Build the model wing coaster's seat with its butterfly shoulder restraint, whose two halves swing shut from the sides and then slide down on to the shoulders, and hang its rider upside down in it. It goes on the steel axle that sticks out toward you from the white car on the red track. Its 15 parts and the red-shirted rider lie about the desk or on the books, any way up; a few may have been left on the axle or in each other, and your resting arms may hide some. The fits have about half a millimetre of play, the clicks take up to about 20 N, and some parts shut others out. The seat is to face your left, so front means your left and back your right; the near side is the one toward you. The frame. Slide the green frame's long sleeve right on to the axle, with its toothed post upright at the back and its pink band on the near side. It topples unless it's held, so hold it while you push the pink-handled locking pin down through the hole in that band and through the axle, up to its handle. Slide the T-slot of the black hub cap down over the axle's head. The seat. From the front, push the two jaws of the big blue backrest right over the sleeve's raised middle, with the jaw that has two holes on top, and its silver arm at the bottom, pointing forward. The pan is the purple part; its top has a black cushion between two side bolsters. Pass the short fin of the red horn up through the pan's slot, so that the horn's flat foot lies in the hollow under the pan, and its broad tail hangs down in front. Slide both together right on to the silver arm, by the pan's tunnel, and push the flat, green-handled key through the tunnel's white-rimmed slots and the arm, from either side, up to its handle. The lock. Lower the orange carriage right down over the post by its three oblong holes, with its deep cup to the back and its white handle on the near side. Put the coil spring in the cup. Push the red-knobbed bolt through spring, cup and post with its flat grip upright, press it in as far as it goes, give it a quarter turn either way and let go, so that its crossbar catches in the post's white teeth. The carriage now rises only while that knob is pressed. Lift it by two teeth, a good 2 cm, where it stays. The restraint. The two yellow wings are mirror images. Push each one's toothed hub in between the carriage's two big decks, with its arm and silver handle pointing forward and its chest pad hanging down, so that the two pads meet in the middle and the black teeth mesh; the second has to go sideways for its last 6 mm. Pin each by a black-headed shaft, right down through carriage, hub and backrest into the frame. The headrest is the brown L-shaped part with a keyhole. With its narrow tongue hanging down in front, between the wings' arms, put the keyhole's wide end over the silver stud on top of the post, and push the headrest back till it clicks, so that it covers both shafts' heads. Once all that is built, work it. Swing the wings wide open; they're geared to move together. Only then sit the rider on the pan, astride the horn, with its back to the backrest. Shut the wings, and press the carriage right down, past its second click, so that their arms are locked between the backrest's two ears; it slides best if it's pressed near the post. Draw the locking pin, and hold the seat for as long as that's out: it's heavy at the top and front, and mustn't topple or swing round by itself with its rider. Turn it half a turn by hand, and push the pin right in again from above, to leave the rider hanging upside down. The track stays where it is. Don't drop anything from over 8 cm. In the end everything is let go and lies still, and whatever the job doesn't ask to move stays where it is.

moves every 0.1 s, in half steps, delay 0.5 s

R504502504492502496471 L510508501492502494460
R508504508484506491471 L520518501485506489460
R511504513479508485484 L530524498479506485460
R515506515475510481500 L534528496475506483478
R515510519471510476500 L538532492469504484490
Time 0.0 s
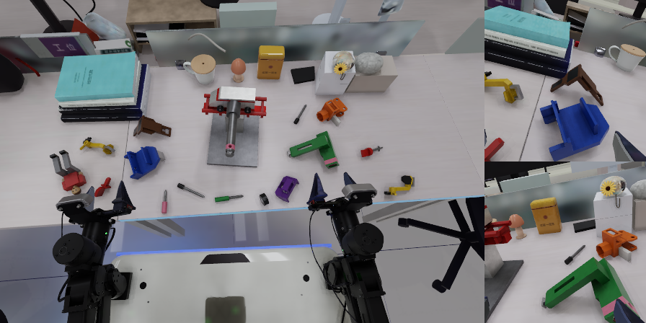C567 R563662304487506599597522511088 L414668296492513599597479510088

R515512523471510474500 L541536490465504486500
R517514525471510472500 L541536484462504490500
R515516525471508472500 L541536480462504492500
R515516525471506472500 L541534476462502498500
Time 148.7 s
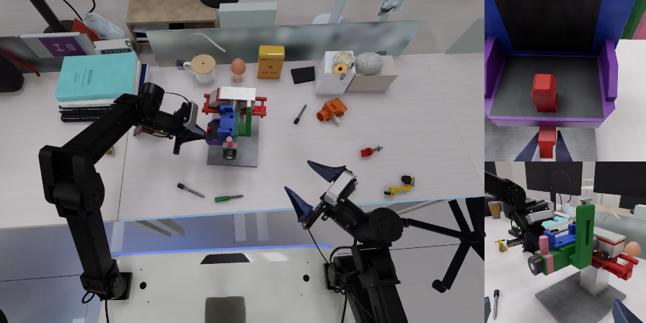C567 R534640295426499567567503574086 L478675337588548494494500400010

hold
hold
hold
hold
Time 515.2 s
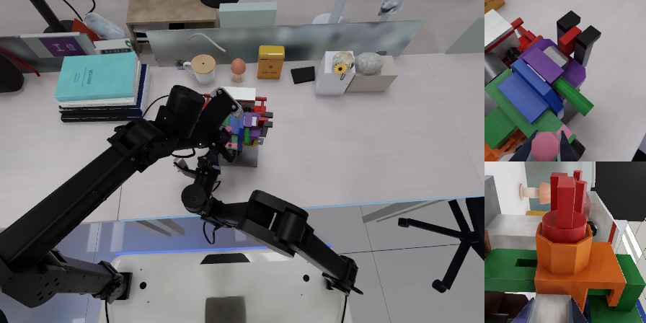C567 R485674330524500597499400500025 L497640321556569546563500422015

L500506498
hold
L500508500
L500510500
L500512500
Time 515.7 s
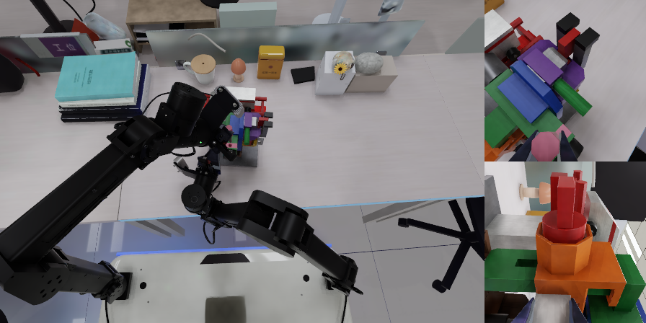C567 R485674330524500597499400500025 L497640321555571545563500423015

L502514502
L502510502
L502510502
L500510502
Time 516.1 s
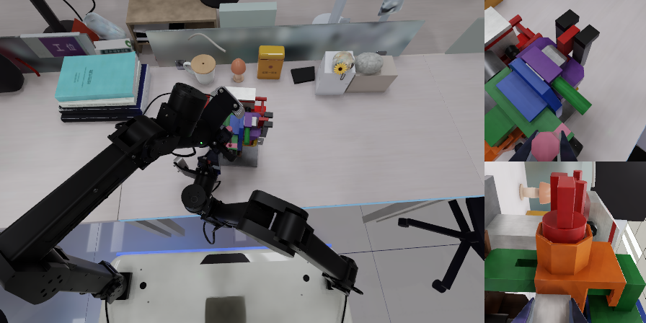C567 R485674330524500597499400500025 L497640321555571544563500423015

L500508500
L500508502
L500506502
L502506500
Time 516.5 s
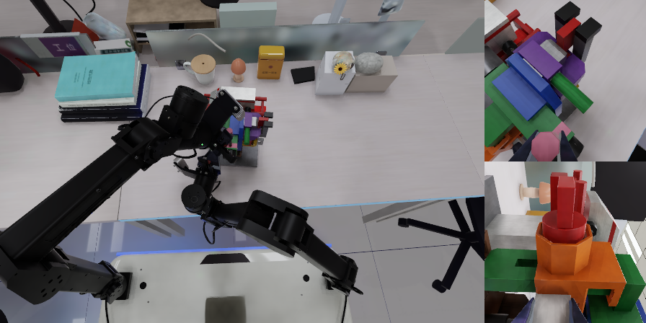C567 R485674330524500597499400500025 L497643321554572544563499423015

L502506500
L502508500
L502510500
L502514500
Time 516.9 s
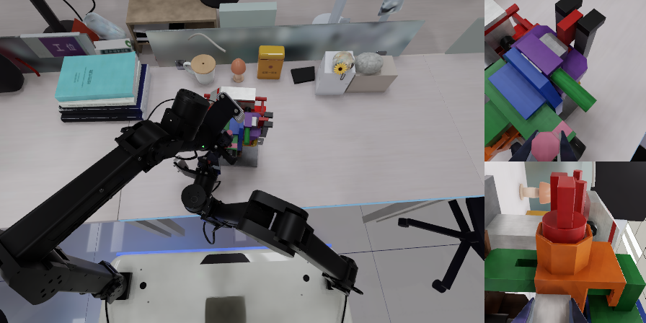C567 R485674330524500597499400500025 L497645321554572544563500423015

L502520502
L502524502
L502516500
L502514500
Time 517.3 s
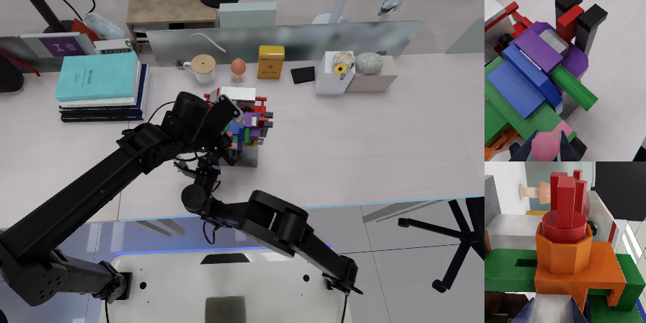C567 R485674330524500597499400500025 L497646321554571545564500423015

L502518500
L502520500
L502518500
L502518500
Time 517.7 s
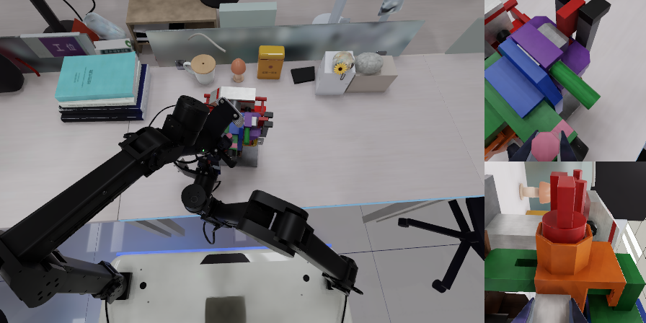C567 R485674330524500597499400500025 L497649321554571545564500423015

L502514500
L502508500
L502504500
hold
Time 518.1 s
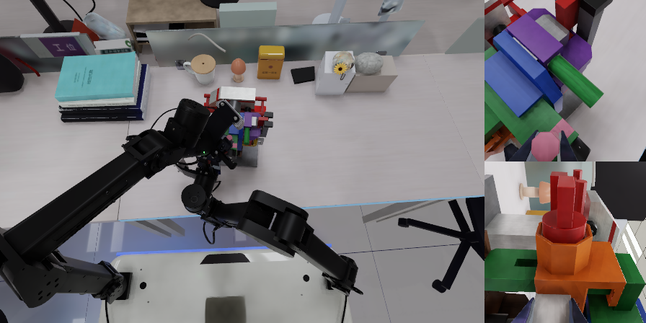C567 R485674330524500597499400500025 L497652321554571544564500423015

hold
hold
L498512496496500504490
L494522494492500506490
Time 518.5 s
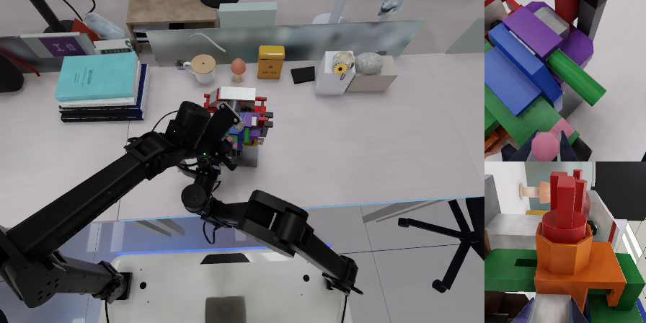C567 R485674330524500597499400500025 L497653321554572544563500423015

L491532489489500509490
L487542485487500511490
L487540485487500511490
L487538485487500511490
L491526489490500507490
L494514494494500504490
L498504496498500502490
L504494500500502498490
L502496500
hold
L502498498
L502498498
L504498498
L502498498
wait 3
R500500500500500500514 L502498500500500500514
R500500500500500500512 L502498500500500500512
R500500500500498500509 L500498500500498500508
R488506503498490496500
R488506503498490496500 L496502502
R490506503498494498500 L496502502
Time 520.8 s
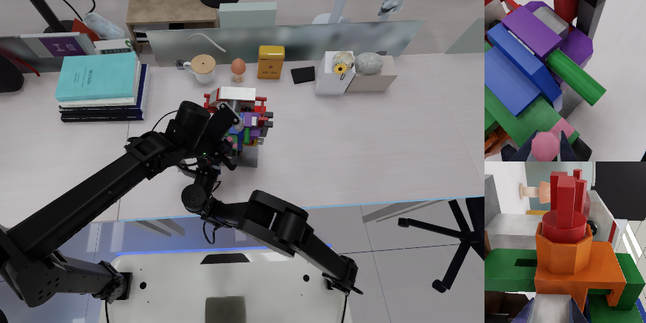C567 R485674330524500597499400500026 L497653321555571543563499422016

R494506502
R498504500
R498500500
hold
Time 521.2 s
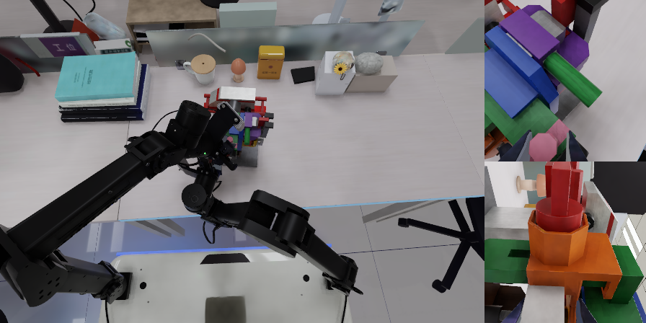C567 R486673330526500597499400500035 L497653321555571543563498422025

hold
hold
hold
R493500478 L487480489
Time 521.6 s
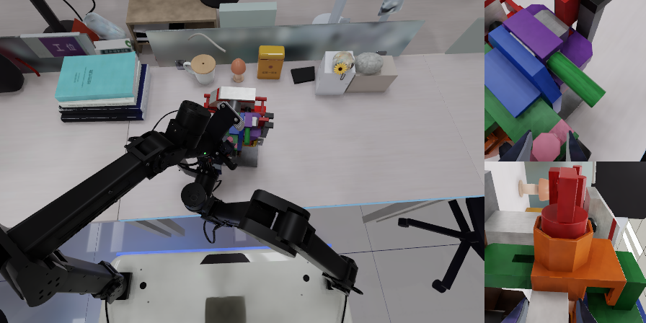C567 R486674331525500597499400501035 L497653321554571544563499423025

R490500455 L475464481
R492498462 L479472483
R496494470500496500500 L479480483
R497492472500492500500 L475486481
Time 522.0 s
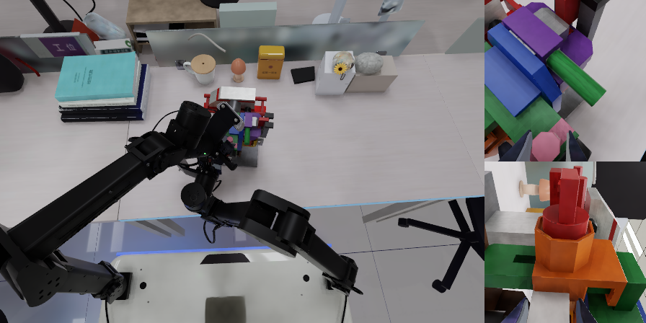C567 R486674330525500597499400501035 L497653321554572544563499423025

R495492474500490500500 L473484479
R491492476502490500500 L479488481
R493494482502492502500 L485494485
R497494486500492500500 L493500490
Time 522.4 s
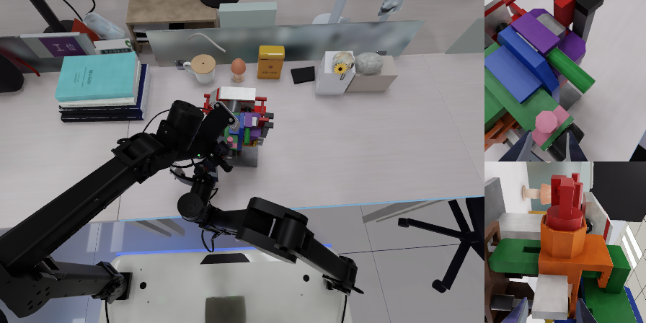C567 R483673323522500598498400501035 L494648318555571544564499423025

R497494486500490500500 L496502494
R495496484500490500500 L498504496
R495496484500490500500 L500504498
R495494486500488500500 L500502498
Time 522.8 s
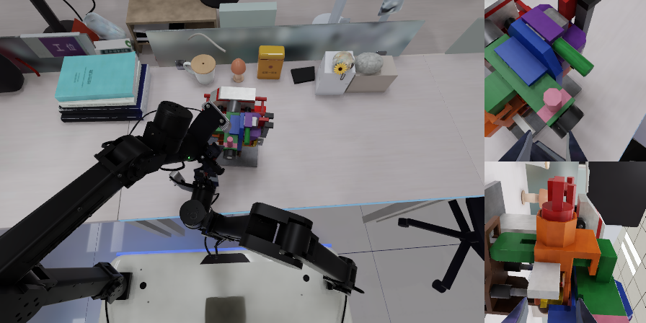C567 R483672319516500599499400500035 L490644314555571545564499423025

R497496490500492500500
R496500496
R498504498
hold
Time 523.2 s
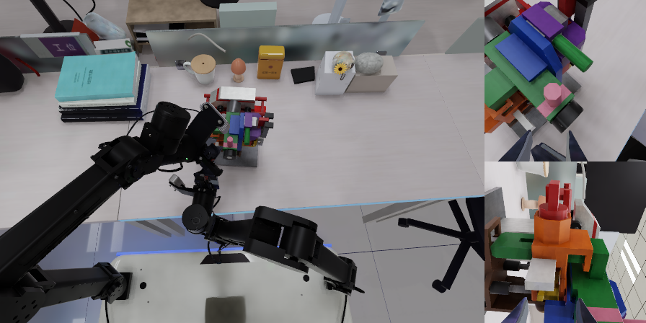C567 R482670317510500599499400500035 L489644314555571545564499423025

hold
hold
hold
hold
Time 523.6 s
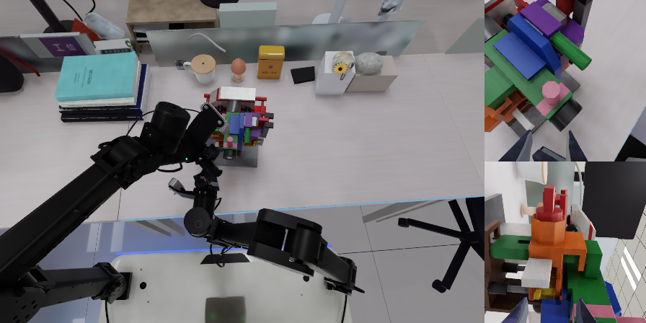C567 R482670316508500600499400500035 L489645314555571544563499423025

hold
hold
hold
hold
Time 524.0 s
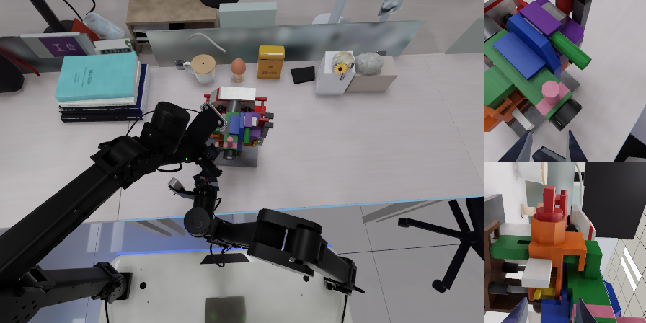C567 R482670316508500600499400500035 L489645314555571544563499423025

hold
hold
hold
hold
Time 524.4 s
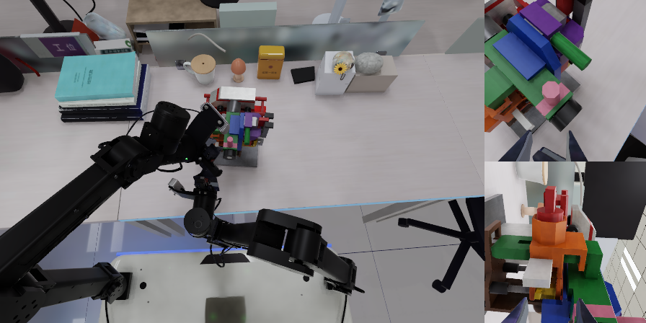C567 R482670316508500600499400500035 L489645314555571544563499423025

done
